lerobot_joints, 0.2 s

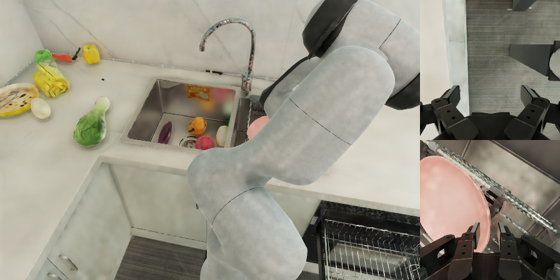R joints -138 39 32 -135 30 183 -43, -130 -766 198, 19 -32 -93, -52 77 -37, 26. L joints 0 -40 0 -153 -1 112 44, 329 249 542, -1 -1 -100, -100 -2 1, 85. Camera 4 -4 1006, 13 -67 -73, -98 -20 1
{"right_j1.pos": -137.9, "right_j2.pos": 38.7, "right_j3.pos": 31.6, "right_j4.pos": -135.3, "right_j5.pos": 29.5, "right_j6.pos": 183.1, "right_j7.pos": -43.3, "right_grip.pos": 31, "left_j1.pos": 0.1, "left_j2.pos": -40.1, "left_j3.pos": 0.0, "left_j4.pos": -152.7, "left_j5.pos": -0.6, "left_j6.pos": 111.6, "left_j7.pos": 44.2, "left_grip.pos": 100}

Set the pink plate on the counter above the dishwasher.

{"right_j1.pos": -137.0, "right_j2.pos": 40.7, "right_j3.pos": 31.1, "right_j4.pos": -134.0, "right_j5.pos": 29.2, "right_j6.pos": 183.8, "right_j7.pos": -43.4, "right_grip.pos": 31, "left_j1.pos": 0.1, "left_j2.pos": -40.1, "left_j3.pos": 0.0, "left_j4.pos": -152.7, "left_j5.pos": -0.6, "left_j6.pos": 111.6, "left_j7.pos": 44.2, "left_grip.pos": 100}
